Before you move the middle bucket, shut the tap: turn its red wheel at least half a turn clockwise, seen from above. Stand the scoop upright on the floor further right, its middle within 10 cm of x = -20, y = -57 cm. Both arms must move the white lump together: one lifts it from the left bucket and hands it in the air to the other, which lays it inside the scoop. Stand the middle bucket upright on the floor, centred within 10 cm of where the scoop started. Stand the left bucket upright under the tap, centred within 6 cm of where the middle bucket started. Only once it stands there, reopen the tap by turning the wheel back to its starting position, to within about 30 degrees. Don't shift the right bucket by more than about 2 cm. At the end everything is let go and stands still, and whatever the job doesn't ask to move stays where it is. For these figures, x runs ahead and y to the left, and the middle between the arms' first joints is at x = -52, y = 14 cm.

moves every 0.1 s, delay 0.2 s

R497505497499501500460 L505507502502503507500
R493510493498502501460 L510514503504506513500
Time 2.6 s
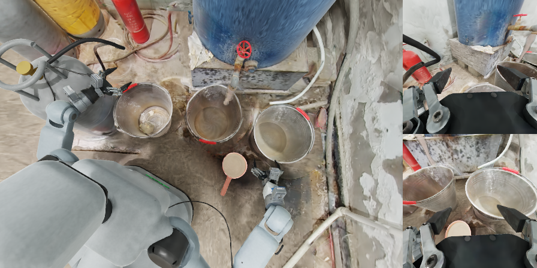C580 R575739260507559581600499492101e512693129 L410700353568524569572497430101e325713225

R486520487496503501469 L516522505507509521500e459467535
R483526484495503501488e487490487 L519529505508511526500e454457547
R477533480494504502500e486487485 L519532503508514528500
R475536477493505503500 L518532503508514528500
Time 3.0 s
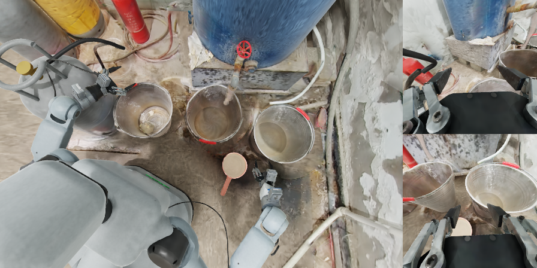C580 R571746255510562578599500488062e508693126 L415707356567537565561523424101e315704236

R472538477493505503500 L516532501508514528500
R473538477493505502500 L515531499508515528500e481442563
R472538477493505503500e485489489 L511531497507516528500e487435564
R472537477493505503500e489486489 L508532495506517528500
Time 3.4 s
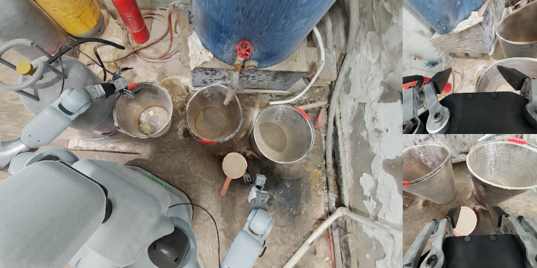C580 R563760246514570570598500480062e501690121 L422718357561555557529551419101e305683260

R472537477492504502500 L505532491505517527500
R472537477493505503500 L502531490505518527500
R473538476493505503500 L497532484503519526500
R473538476493505503500e491494495 L492534480502521527500
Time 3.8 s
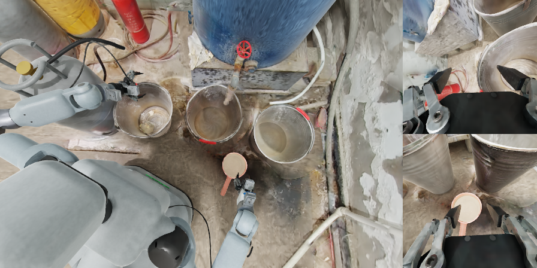C580 R553775237517577562596501472062e495687118 L425730354550572549488561422101e308653285

R473538476493506503500e495493496 L489534473498522525500
R473538476493505502500 L488529471497523524500e551451531
R476534479494504502500 L483529470495523523500e551457525
R479530481494504503500 L479531467494524522500
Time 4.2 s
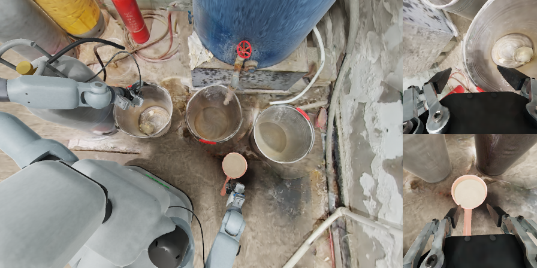C580 R544790227520583553594500465062e491687116 L422742344534587535444549433101e326622304

R486521486496503502500e501499500 L479534470493524520500
R490515491497502501500e506496499 L481536471492525518500
R494508495 L483539477492527516500
R496503498 L484540481492528514500
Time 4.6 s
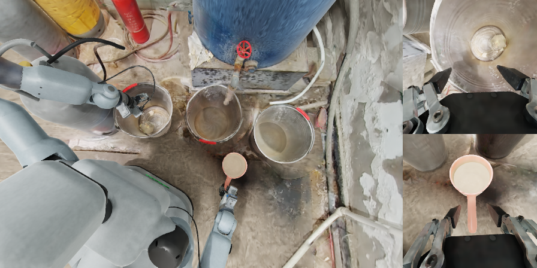C580 R538799222520586547592500460062e489687116 L415756331517597517413523456101e346612314

L485543485491528512500
Re513492499 L487544487491528511500
Re515490499 L489546492491529510500
L491546493490529508500
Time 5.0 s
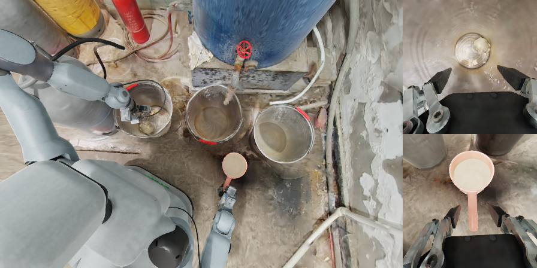C580 R537799221520587546592500460062e490687116 L410772323503600500400503495101e366616323

R498501499 L492547497489529507500e537541516
L492548498489529506500e535546513
Re515491500 L495550501489528505500
Re517490500 L495550501489528505500
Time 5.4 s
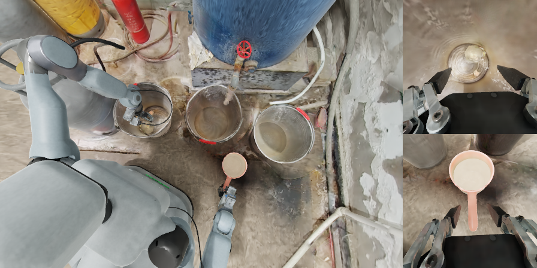C580 R537800221520587546592500461062e493685116 L406791319490598486408496538101e383631329

L496541503491522504500
L497531503493516503500
L499516504497508501500
Re508495500 L501506503
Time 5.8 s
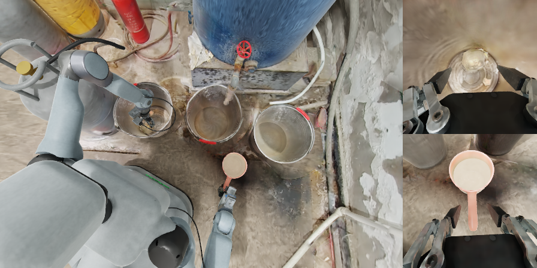C580 R537799221520587546592500461062e496683116 L404807319478595477426499567101e395646331

Re508495500
hold
hold
hold
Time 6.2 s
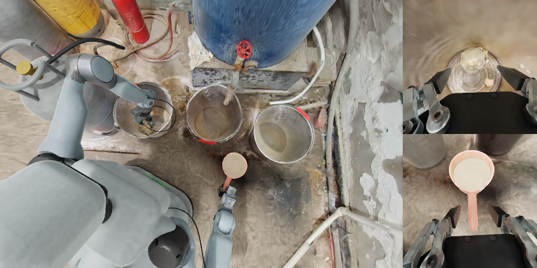C580 R537799221520587546592500461062e498682116 L404808319477595477427499568101e397649331

hold
hold
hold
hold
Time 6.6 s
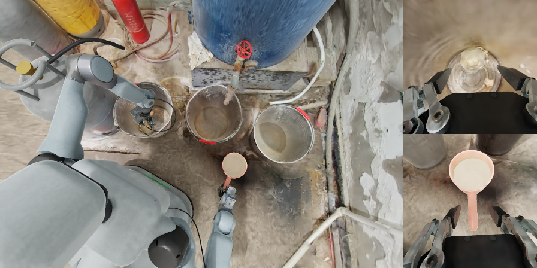C580 R537799221520587546592500460062e498683117 L404808319477595477427499568101e397650331

R501510504 L498509498
R502519508500501500500 L496518496500501500500
R505528513 L494527493500502500500
R506532515 L494531493500503499500
R506528514e510523516 L494533493
R506523511e510517514 L493533494500502500500
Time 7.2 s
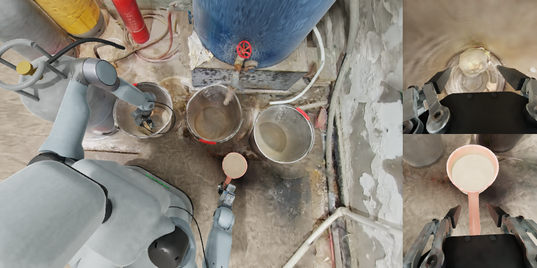C580 R538809225520587546592500460062e500690120 L402817317478595478429500570101e398657330

R504513506 L495528496500502499500
R503505502 L496524496500502499500
L498513499
L500505499
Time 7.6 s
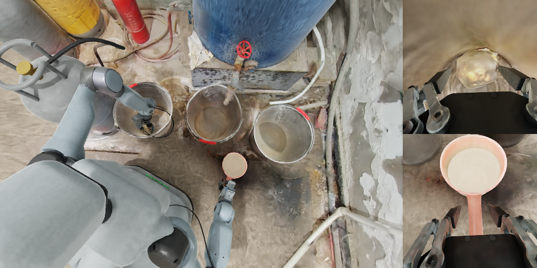C580 R539815228520587545591500460062e502695124 L400829315478595478430500572101e399667329

L502500501
hold
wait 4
R500500500500500500460 L500500501500500500460
R500499500500500500460 L500500501500500500460
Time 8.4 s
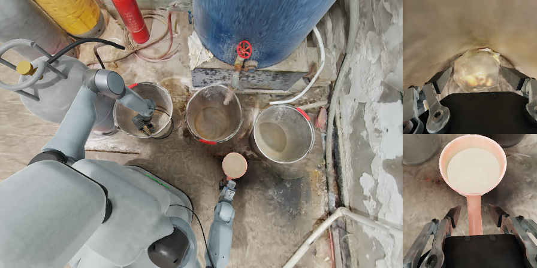C580 R539815228520587546591500460062e502695125 L400830315478595478431500572102e399669328

R500500500500500500460 L500500500500500500460
R499500500500501500466 L500500500500500500460
R500500500500500500470 L500500500500500500460
R500500500500500500470e505497500 L500500500500500500460
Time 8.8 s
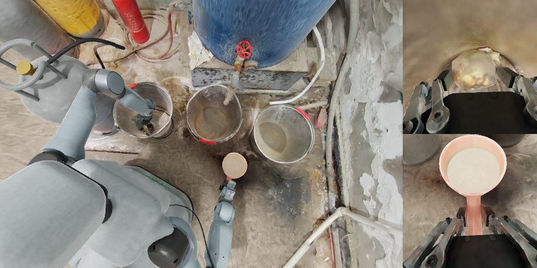C580 R539815228520587546591500459031e502695125 L400830315478595478431500572087e399669328

R500500500500500500470
hold
hold
R500492500 L501489501
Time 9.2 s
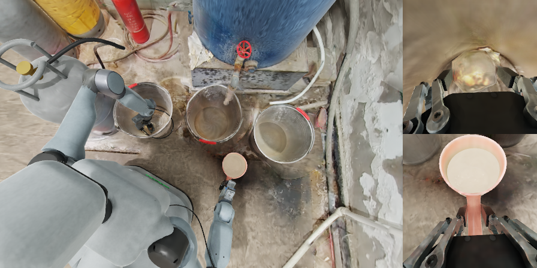C580 R539815228520587546591500459031e503694124 L400830315478595478431500572087e399668328

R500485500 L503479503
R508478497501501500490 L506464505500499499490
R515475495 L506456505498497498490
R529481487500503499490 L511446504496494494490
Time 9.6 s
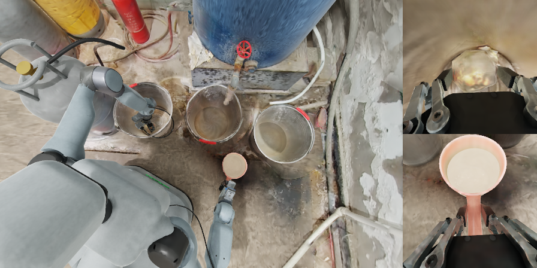C580 R539811228520587546591501459031e504692123 L402823316479595478430501572087e397661330

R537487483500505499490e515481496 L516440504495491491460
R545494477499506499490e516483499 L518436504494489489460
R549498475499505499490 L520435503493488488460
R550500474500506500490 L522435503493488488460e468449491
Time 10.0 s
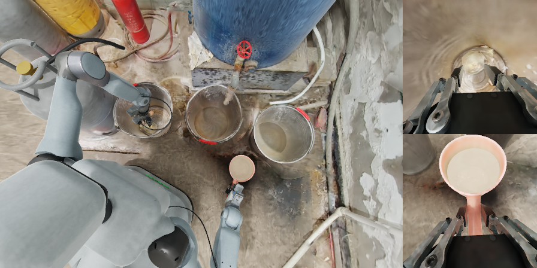C580 R552805222523587545589501454031e507686121 L409800318493595471424514563041e388643331

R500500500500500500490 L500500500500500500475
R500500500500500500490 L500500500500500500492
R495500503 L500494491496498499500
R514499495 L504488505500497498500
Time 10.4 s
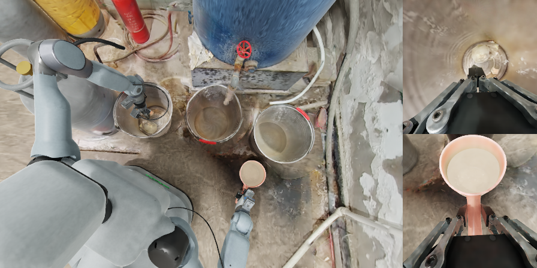C580 R558805218522587544588502452031e510683121 L412790317502594466421523557000e381632330

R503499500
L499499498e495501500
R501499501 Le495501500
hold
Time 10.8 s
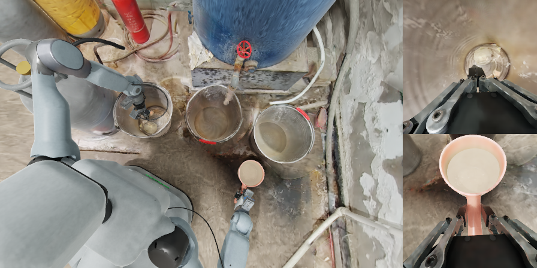C580 R561805217524587544587501450031e510683121 L414787319505594466420524555000e380631330

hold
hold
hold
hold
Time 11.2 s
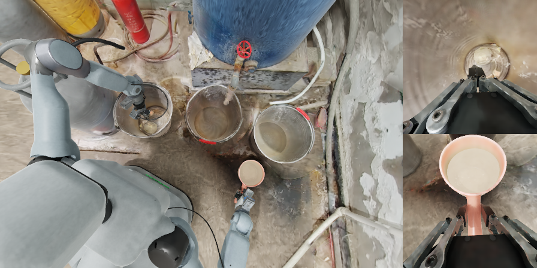C580 R561805217524587544587501451031e510683121 L414787319505594466420524555000e380632330

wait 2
L497509500501495502540
L495517500502489504540
L491529498504481507540
L489537500506476509540
L486540497506476510540
